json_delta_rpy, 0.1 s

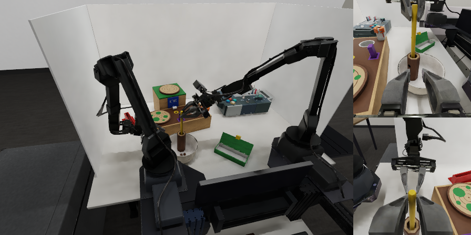R 204 166 219, -1 90 -43, 100 0 -1, 11. L 204 262 133, -4 -97 -26, -100 4 1, 23. Camera -402 323 664, 79 -17 -59, -21 -98 0

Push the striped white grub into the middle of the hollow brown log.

{"right": {"position": {"x": 2.1, "y": 1.8, "z": 12.5}, "rotation": {"roll": 0.5, "pitch": -0.5, "yaw": 0.0}, "grip": 0.00}, "left": {"position": {"x": -6.7, "y": 1.6, "z": 5.2}, "rotation": {"roll": 2.2, "pitch": 0.3, "yaw": 0.8}, "grip": 0.32}}
